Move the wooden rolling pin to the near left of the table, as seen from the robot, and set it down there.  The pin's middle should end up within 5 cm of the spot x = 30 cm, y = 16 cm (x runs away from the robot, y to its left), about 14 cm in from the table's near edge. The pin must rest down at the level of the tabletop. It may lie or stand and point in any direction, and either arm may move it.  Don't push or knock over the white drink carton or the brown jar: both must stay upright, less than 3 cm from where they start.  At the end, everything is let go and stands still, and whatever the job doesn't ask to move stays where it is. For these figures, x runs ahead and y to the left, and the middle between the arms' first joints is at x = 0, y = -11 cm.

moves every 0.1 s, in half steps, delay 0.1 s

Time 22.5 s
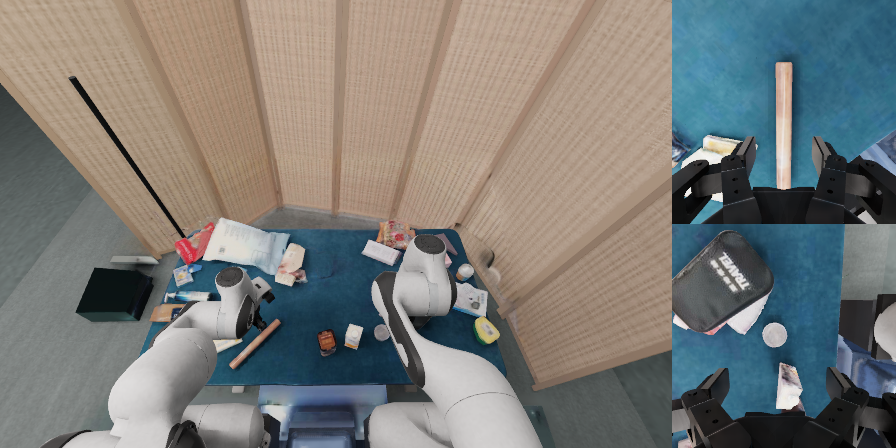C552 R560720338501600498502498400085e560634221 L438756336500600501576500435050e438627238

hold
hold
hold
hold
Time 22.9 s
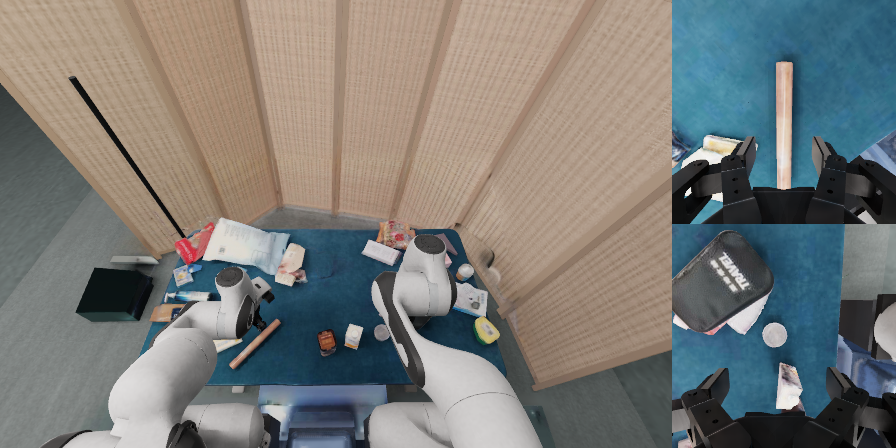C552 R560720338501600498502498400085e560634221 L438756336500600501576500435050e438627238

hold
hold
hold
hold
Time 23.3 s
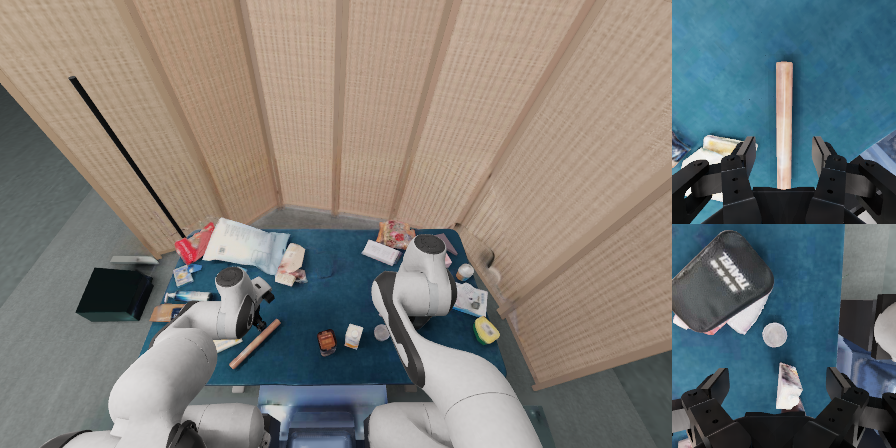C552 R560720338501600498502498400085e560634221 L438756336500600501576500435050e438627238

done
